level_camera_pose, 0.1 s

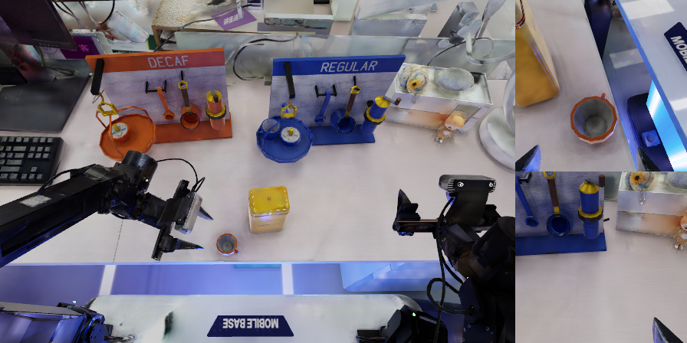R 324 507 232, 0 42 91, 100 0 0, 87. L -102 627 199, 80 58 -18, -23 1 -97, 62. Camera 716, 2 88 48, 100 -2 0
R581627308500542591600500500087 L474657300580558482477501403062

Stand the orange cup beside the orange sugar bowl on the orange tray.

L476660300580557482477502403063
